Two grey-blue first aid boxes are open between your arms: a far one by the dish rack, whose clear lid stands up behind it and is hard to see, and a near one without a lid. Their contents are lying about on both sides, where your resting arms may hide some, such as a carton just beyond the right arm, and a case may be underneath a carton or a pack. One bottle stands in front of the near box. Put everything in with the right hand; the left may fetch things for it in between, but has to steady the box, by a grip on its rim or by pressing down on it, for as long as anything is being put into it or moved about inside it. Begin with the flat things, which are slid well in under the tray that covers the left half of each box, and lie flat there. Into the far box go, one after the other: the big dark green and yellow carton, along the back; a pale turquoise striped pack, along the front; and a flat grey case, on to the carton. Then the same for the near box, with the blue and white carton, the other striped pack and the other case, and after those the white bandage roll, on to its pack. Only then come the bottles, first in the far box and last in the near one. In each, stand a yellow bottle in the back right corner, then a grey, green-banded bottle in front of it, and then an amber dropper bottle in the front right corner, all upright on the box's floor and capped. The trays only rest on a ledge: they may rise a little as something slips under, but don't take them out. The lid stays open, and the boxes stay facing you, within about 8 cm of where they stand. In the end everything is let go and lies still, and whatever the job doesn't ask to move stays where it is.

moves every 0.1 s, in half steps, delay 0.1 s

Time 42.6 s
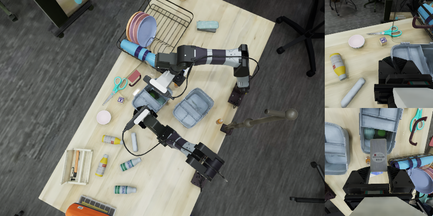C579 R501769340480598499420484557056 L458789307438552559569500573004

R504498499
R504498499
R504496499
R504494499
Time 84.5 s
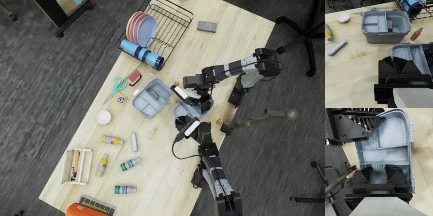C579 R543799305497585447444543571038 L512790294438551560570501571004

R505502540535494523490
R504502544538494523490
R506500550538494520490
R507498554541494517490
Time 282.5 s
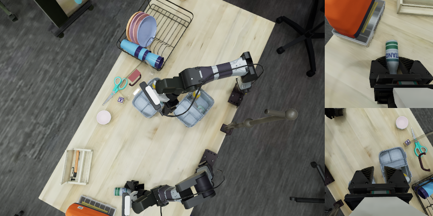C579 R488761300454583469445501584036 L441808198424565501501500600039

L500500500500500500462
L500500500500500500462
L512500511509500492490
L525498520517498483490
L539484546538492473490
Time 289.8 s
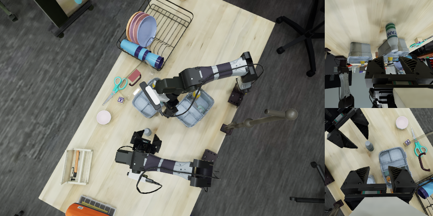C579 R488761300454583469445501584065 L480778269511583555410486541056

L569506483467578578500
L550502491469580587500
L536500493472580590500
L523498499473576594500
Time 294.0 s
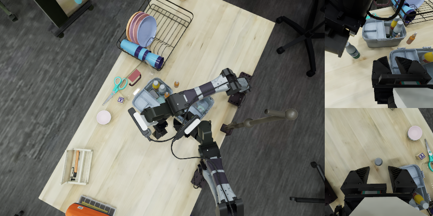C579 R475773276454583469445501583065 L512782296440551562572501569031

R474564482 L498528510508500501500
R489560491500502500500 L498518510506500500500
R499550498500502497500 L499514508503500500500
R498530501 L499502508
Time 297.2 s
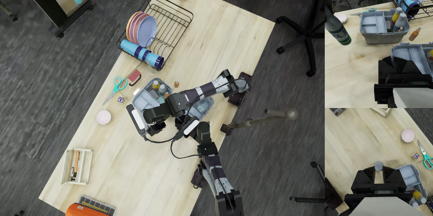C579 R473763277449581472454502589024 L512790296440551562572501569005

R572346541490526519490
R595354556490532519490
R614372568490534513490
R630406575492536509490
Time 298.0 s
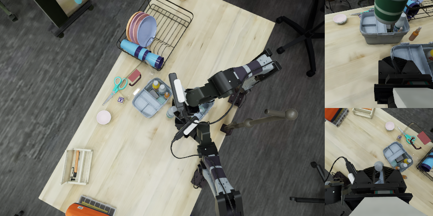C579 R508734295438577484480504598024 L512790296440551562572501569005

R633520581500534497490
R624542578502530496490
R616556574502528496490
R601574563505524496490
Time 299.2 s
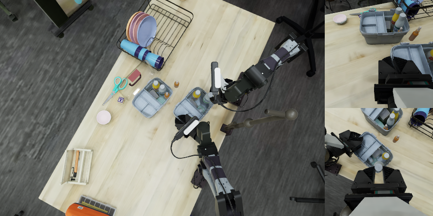C579 R551760316447585500501501600024 L512790296440551562572501569005

R491492508502504509490
R491492508502502509490
R491492508502502509490
R492492507502502506490
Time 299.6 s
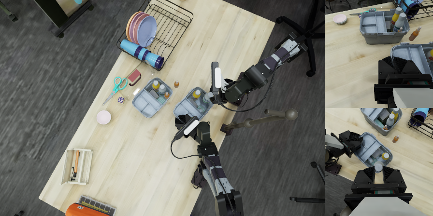C579 R550760316446584500502501600024 L512790296440551562572501569005

R494494502
R496496501
hold
hold
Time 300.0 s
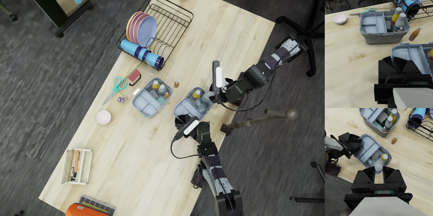C579 R550759317444583501503500600024 L512790296440551562572501569005

hold
hold
R493506495497500503490
R488514492495498507490
R488534495497498505490
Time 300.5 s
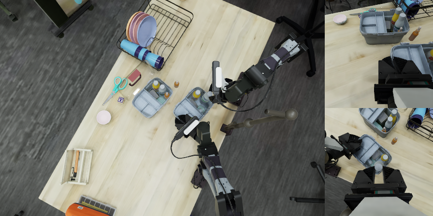C579 R549759316444583501503500600024 L512790296440551562572501569005

R493550501
R497556505
R495554507
R495548504
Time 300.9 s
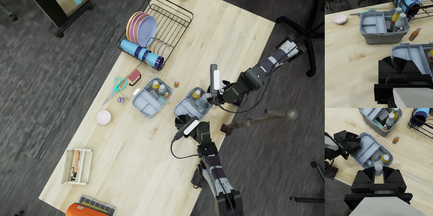C579 R549768317443582502502500600024 L512790296440551562572501569005

R494544502
R493542498
R495540497494498500490
R495538494494496500490
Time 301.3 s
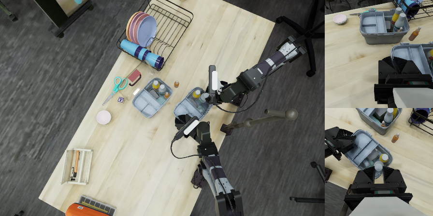C579 R548775319443582503503499600024 L512790296440551562572501569005

R495536494
R496536493
R496534493
R499528496497498500490
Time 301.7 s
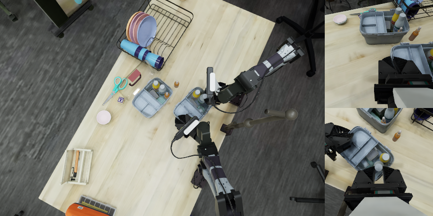C579 R548781319443582502503499600024 L512790296440551562572501569005

R503524497
R503516497
R504510499
R503506497
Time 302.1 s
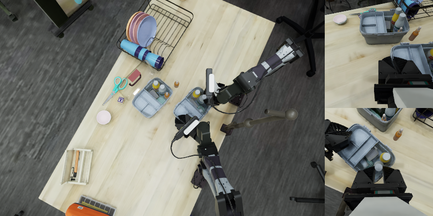C579 R548784319443582502503499600024 L512790296440551562572501569005

R503504497
R504506499
R503506500
R504506499
R503504497
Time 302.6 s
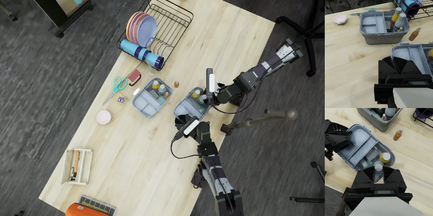C579 R548785319443582502503500600024 L512790296440551562572501569005

R503502497
hold
hold
hold
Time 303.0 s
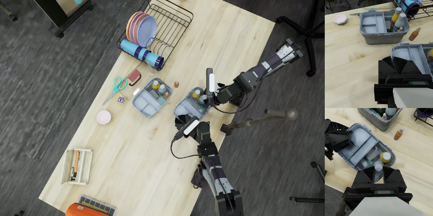C579 R548785319443582501503501600024 L512790296440551562572501569005

hold
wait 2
R500502500500500497514
R500502500500500497512
R500500500502500499510
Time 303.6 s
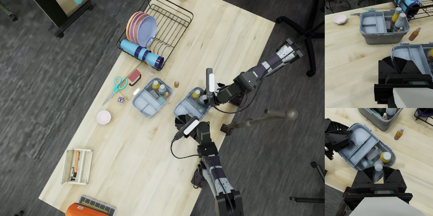C579 R548785319443582501503501600036 L512790296440551562572501569005

hold
hold
hold
R508492506503500495500
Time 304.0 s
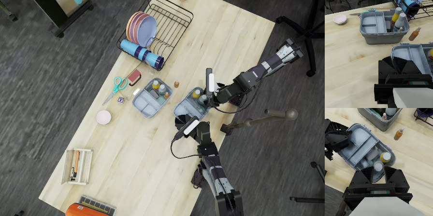C579 R548785319444583501503501600035 L512790296440551562572501569005

R515482511505500490500
R512456511505500490500
R508438506504498489500
R486440515505494478500
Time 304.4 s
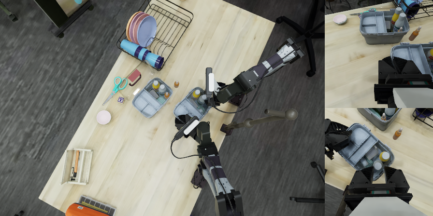C579 R548781319445584502503499600035 L512790296440551562572501569005

R469450522507492465500
R438478548504500452500
R417500560499504443500
R412522573492510444500
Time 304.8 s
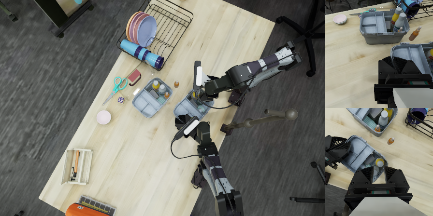C579 R537772326459591507508496600035 L512790296440551562572501569005

R417524569487510451500
R436522555484508463500
R450518543484506469500
R471512528487502479500
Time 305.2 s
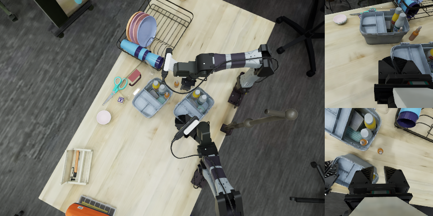C579 R518777341482598506520498598035 L512790296440551562572501569005

R479504515491502487500
R498502501494500490500
R507502496495498491500
R513504494495498491500
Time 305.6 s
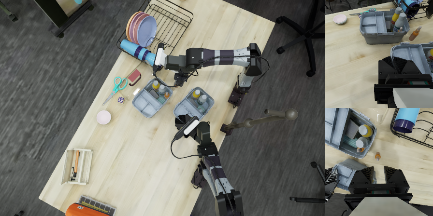C579 R514777344485599504521500598035 L512790296440551562572501569005

R513504494496498493500
R512504492496498493500
R512504492496498493500
R510504494498500494500
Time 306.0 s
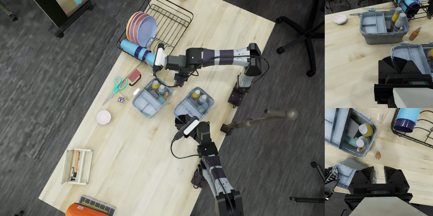C579 R514777344486599503521500598035 L512790296440551562572501569005

R507502496
hold
hold
hold
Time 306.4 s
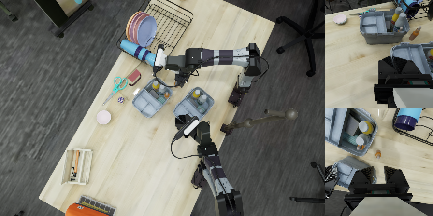C579 R515778343488599502521500598035 L512790296440551562572501569005

hold
R487508500500500503509
R477518501501500507509
R473540502501500507505
R471558503499500508500
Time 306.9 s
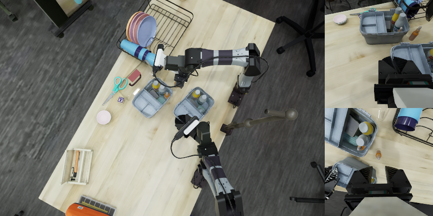C579 R514778343487599502520501598044 L512790296440551562572501569005

R486574502
R493578501500500500500
R500562500500500497500
R506546500500500497500
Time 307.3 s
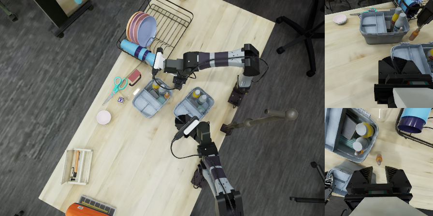C579 R513788343487599502520501598044 L512790296440551562572501569005

R506528500
R506520500
R503512500
R503512500
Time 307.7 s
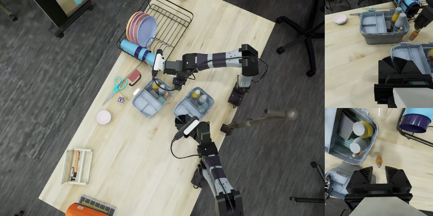C579 R513791343487599502520501598044 L512790296440551562572501569005

R506512500
R506512500
R506510500
R503506500
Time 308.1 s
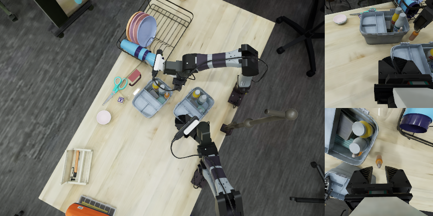C579 R513792343488599502520501598044 L512790296440551562572501569005

hold
hold
hold
hold
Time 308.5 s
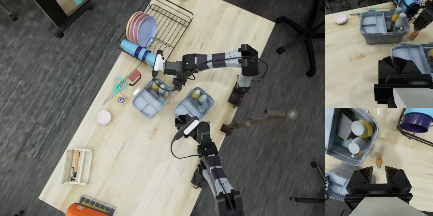C579 R513793343488599502520501598044 L512790296440551562572501569005

hold
R503500500500500500460
R503500500500500500460
R501498502500500500479
R500498500500500500487
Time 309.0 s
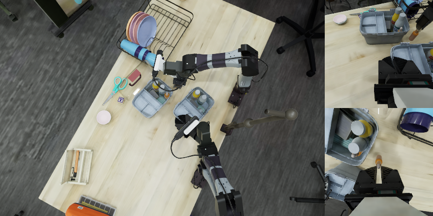C579 R514793343488599502520501598015 L512790296440551562572501569005

R501498502500500500487
R501498502500500500487
R513480500
R524460498500500503490
R543420495502504517490
R556382492502506533490
R579358485501508541490
